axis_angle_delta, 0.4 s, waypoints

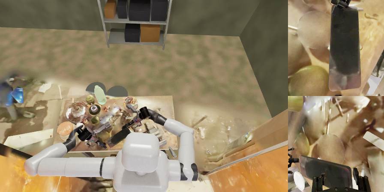R 364 143 34, -15 59 -80, 47 -66 -58, 59. L 224 305 14, 3 -33 -94, -73 -65 21, 0. Camera -120 -4 1319, 53 1 -85, 5 -100 2

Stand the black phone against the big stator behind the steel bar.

right position: 0.0 0.0 0.0; rotation: -0.30 -0.71 -0.63 0.1; gripper: 6.0
left position: 0.0 0.0 -0.3; rotation: 0.31 0.64 0.70 0.2
